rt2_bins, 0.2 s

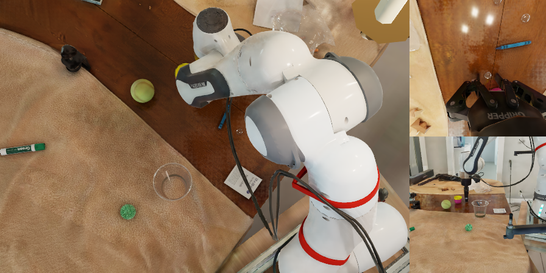R 529 -88 15, -1 -1 -100, -35 94 0, 50. Camera 88 259 1393, 23 -16 -96, -59 -80 0

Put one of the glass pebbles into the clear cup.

0 128 128 128 128 128 128 113
